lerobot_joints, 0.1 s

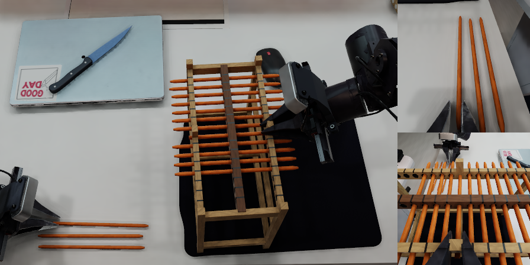R joints 2 108 95 -72 -59 -85, 360 -134 201, -2 86 -51, 100 1 -1, 12. L joints 17 121 66 -63 51 125, 291 255 12, -6 -83 -56, -100 6 1, 14. Camera 0 2 830, 49 -3 -87, -6 -100 1
{"right_j1.pos": 2.1, "right_j2.pos": 107.6, "right_j3.pos": 94.7, "right_j4.pos": -72.1, "right_j5.pos": -59.3, "right_j6.pos": -85.2, "right_grip.pos": 14, "left_j1.pos": 17.4, "left_j2.pos": 121.2, "left_j3.pos": 66.4, "left_j4.pos": -62.6, "left_j5.pos": 51.2, "left_j6.pos": 125.1, "left_grip.pos": 16}

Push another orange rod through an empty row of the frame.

{"right_j1.pos": 2.1, "right_j2.pos": 107.6, "right_j3.pos": 94.7, "right_j4.pos": -72.1, "right_j5.pos": -59.3, "right_j6.pos": -85.2, "right_grip.pos": 0, "left_j1.pos": 17.3, "left_j2.pos": 121.8, "left_j3.pos": 66.3, "left_j4.pos": -61.3, "left_j5.pos": 49.6, "left_j6.pos": 125.0, "left_grip.pos": 0}
